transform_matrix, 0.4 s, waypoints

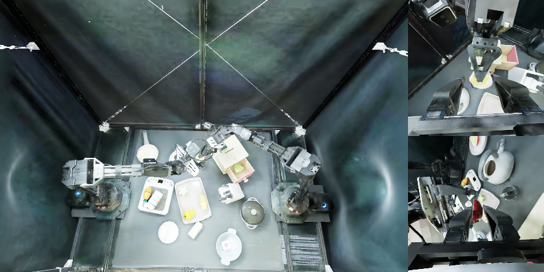R 181 -1 199, -35 70 -62, 40 -49 -77, 24. L 177 8 202, 52 -60 -60, -76 -65 -1, 61. Camera -219 -10 1237, 44 0 -90, 2 -100 1
right matrix: 0.846 0.403 -0.350 0.181 0.522 -0.487 0.700 -0.001 0.112 -0.775 -0.622 0.199; gripper: 0.024
left matrix: 0.390 -0.757 0.524 0.177 -0.460 -0.654 -0.601 0.008 0.797 -0.007 -0.604 0.202; gripper: 0.061

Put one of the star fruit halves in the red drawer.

right matrix: 0.849 0.437 -0.296 0.186 0.518 -0.583 0.626 -0.065 0.101 -0.685 -0.721 0.204; gripper: 0.000
left matrix: 0.378 -0.801 0.465 0.162 -0.554 -0.598 -0.580 0.057 0.742 -0.038 -0.669 0.213
